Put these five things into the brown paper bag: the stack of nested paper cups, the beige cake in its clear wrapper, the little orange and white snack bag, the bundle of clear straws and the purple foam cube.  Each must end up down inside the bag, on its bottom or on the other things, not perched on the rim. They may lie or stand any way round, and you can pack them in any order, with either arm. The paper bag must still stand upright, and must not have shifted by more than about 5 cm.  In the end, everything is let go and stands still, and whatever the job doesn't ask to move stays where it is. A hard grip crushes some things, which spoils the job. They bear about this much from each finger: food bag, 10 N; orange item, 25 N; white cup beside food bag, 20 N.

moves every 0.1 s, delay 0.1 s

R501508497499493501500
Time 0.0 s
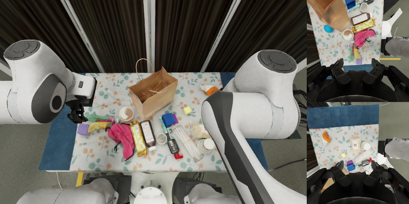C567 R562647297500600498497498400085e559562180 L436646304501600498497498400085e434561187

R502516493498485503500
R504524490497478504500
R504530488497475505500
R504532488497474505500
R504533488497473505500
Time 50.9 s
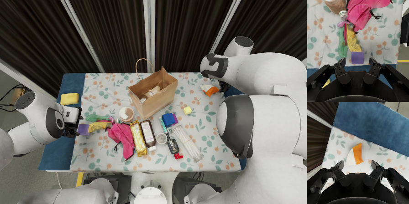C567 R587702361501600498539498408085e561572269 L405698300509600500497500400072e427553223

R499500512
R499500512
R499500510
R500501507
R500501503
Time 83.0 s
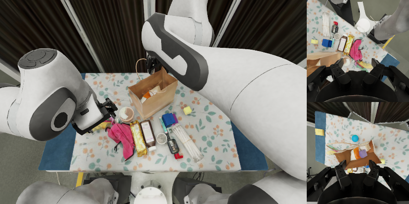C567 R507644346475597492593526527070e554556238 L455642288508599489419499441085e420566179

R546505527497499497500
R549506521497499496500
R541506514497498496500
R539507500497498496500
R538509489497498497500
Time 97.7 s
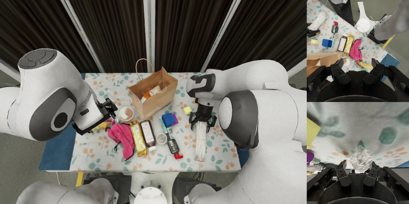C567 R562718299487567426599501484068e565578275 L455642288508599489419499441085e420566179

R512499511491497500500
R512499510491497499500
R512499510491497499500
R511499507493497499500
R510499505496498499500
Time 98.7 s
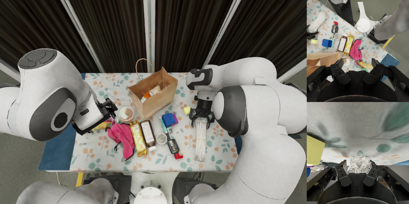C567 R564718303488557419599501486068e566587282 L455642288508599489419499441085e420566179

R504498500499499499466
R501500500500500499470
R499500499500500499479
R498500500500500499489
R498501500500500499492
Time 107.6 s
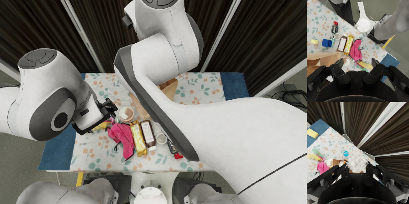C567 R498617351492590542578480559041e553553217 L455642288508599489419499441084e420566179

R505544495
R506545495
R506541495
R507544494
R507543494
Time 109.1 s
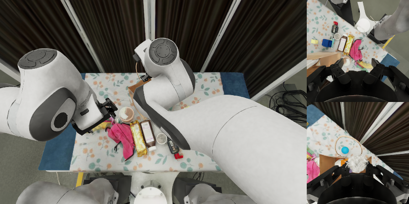C567 R501652350492591542578480560041e552554226 L455642288508599489419499441084e420566179

R507512498
R507510498
R507507498
R506504498
R506502498
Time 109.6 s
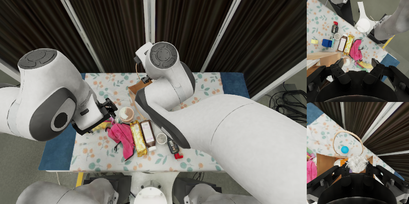C567 R501655350492591542578480560041e552554227 L455642288508599489419499441084e420566179

R506502498
R506502498
R505502497
R504500497
R501499497
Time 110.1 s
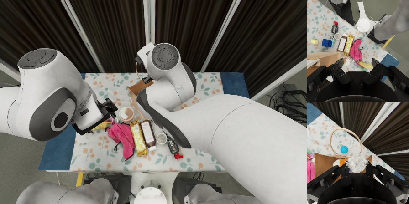C567 R502656350492590542579480558041e552554227 L455642288508599489419499441084e420566179

R500498498
R500497498
R501497498
R501498499
hold
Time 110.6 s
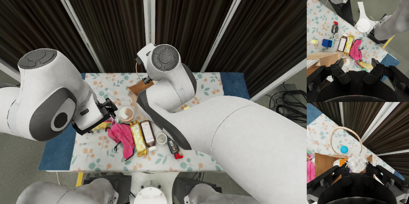C567 R502655349492590543579479558041e552554227 L455642288508599489419499441084e420566179

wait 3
R500504500
R500507500
R500508500
R500510501
R499511503
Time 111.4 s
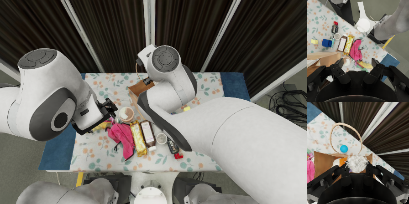C567 R503656349493590542579479558041e552554226 L455642288508599489419499441084e420566179

R498511504
R498512504
R497513505
R497512505
R497513505
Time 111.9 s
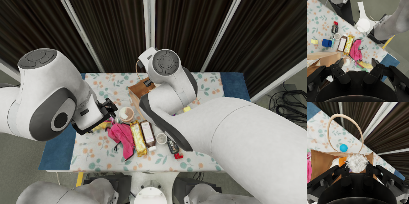C567 R504659348493590543579479558041e552554227 L455642288508599489419499441084e420566179

R497513505
R497512505
R497513505
R497513505
R496512505
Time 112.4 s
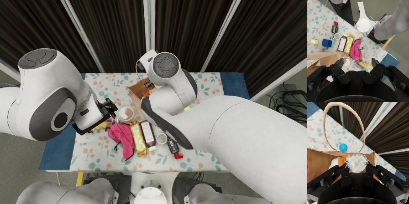C567 R504662348493590543579479558041e552554230 L455642288508599489419499441084e420566179

R496513505
R497513505
R497512505
R497513505
R497513505
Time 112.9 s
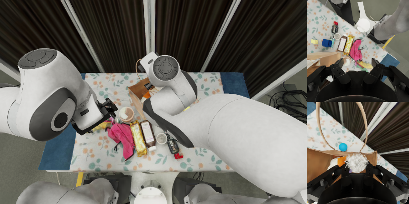C567 R504665348493590543579478558041e552555232 L455642288508599489419499441084e420566179

R496513505
R496514505
R496515505
R496514505
R495515504
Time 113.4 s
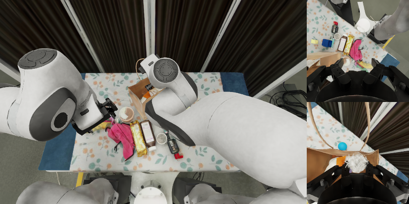C567 R505668349494590543578478558041e552555234 L455642288508599489419499441084e420566179

R495515504
R495514505
R495515505
R495515505
R496514505
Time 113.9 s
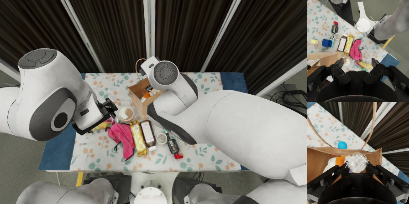C567 R505671348494590543578478558041e552556236 L455642288508599489419499441084e420566179

R496515505
R496515505
R496514505
R496515505
R496515506
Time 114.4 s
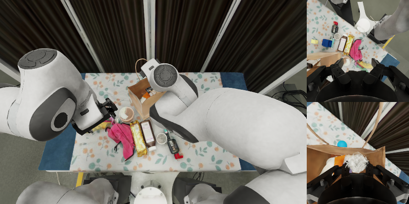C567 R505675348494590543578478558041e552556239 L455642288508599489419499441084e420566179

R496513506
R496511506
R495509506
R495507506500500501514
R495506506500500501514
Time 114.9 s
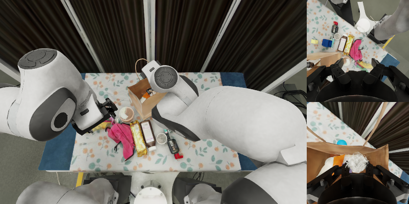C567 R505677348494590543579478558041e552557241 L455642288508599489419499441084e420566179

R495505506500500501514
R495505506500500501505
R496504506
R497503505
R499502504
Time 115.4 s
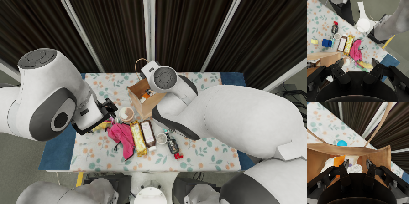C567 R504678349493590543579479558055e552557242 L455642288508599489419499441084e420566179

R500501502
hold
hold
hold
R500498499
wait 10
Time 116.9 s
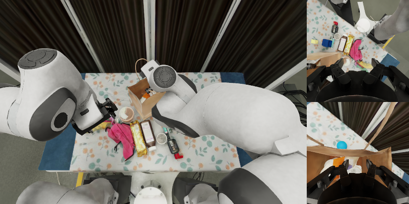C567 R504678350493590543579479558055e552558243 L455642288508599489419499441084e420566179

hold
R501501498
R501501498
R501501498
R501501498
R501501498
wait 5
R499477500
R497455499
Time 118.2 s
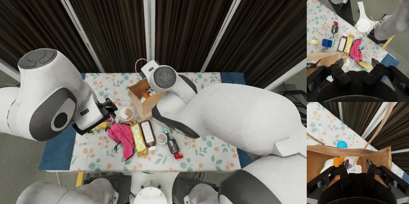C567 R504677350492590543579479557055e552557240 L455642288508599489419499441084e420566179

R497434499
R498422499
R505425502498498498530
R510433506496498498530
R520451514492498498526
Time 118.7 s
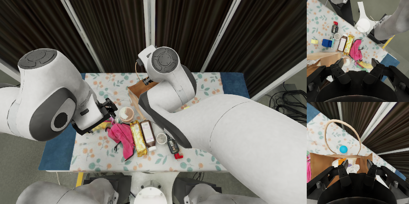C567 R503655350493590542580480556063e552554228 L455642288508599489419499441084e420566179

R527466522489498498518
R524481523490498499509
R527492528489499499500
R529499531487499499500
R533503536485499499500
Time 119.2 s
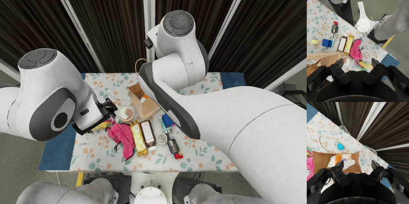C567 R515642354497595531580484557085e554554227 L455642288508599489419499441084e420566179

R536503540485499499500
R537503543485499500500
R535503542485499500500
R525504535488498500500
R520504532490498501500
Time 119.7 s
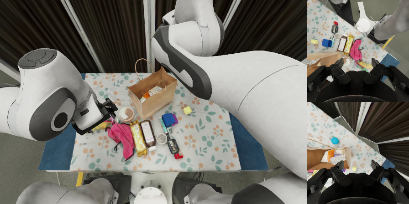C567 R528641362500599516581491558085e555556237 L455642288508599489419499441084e420566179

R517504528491498501500
R516504526492498500500
R515503524493498500500
R514504522494498500500
R513504520495499500500
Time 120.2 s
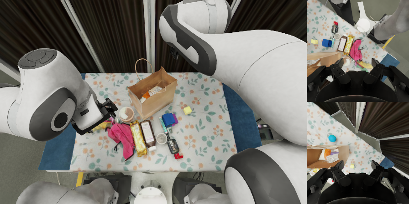C567 R534641368500600507581496558085e556559247 L455642288508599489419499441084e420566179

R512505519495499500500
R512505518495498500500
R512505517496498500500
R512505517496498500500
R510505515497498500500
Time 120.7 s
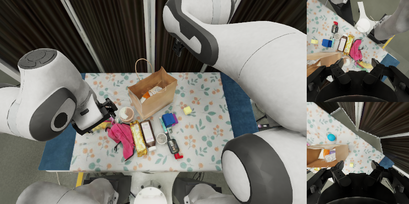C567 R537641371500600502581499558085e556561252 L455642288508599489419499441084e420566179

R508505513
R506505511
R505505510
R505505509
R505505509
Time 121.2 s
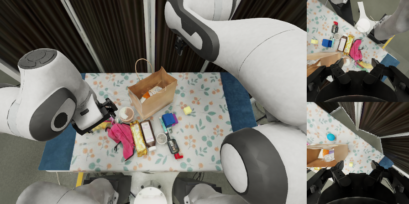C567 R538641373500600500581500559085e557562255 L455642288508599489419499441084e420566179

R504505507
R502503504
hold
hold
R500497498
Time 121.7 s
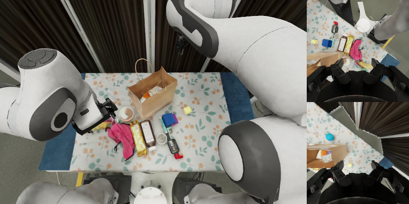C567 R539642375500600499580501560085e557564257 L455642288508599489419499441084e420566179

R500498498
R500499498
R500499497
R500499497
R500499497
R500499497
R500499497
R500500497
R500500498
R500501498
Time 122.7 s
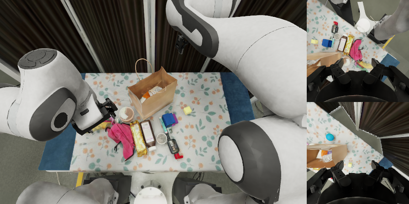C567 R539642375500600500580500560085e557564257 L455642288508599489419499441084e420566179

R500501498
R500501499
hold
hold
hold
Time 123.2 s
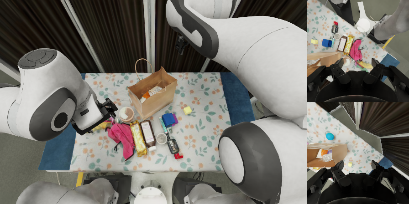C567 R539642374500600499580500560085e557564257 L455642288508599489419499441084e420566179

hold
hold
hold
hold
hold
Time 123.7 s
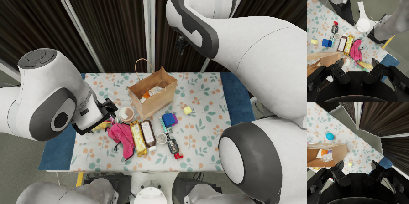C567 R539642374500600499580500560085e557564257 L455642288508599489419499441084e420566179

hold
hold
hold
hold
hold
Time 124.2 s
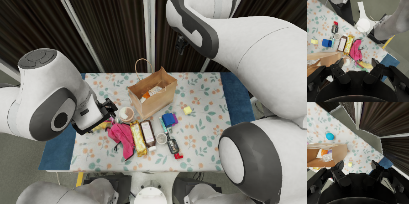C567 R539642374500600499580500560085e557564257 L455642288508599489419499441084e420566179

done
